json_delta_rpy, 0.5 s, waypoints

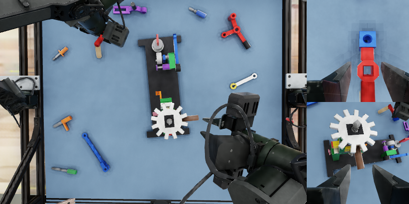R -62 -104 260, 24 56 -80, 97 -9 22, 28. L 218 187 42, 2 -1 -100, -40 -91 0, 39. Camera 4 2 697, -2 3 -100, 0 -100 -3

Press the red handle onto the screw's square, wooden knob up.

{"right": {"position": {"x": -0.2, "y": 0.0, "z": -0.1}}, "left": {"position": {"x": -0.2, "y": 0.1, "z": -0.3}, "rotation": {"roll": 0.0, "pitch": 0.0, "yaw": -0.4}, "grip": 0.00}}
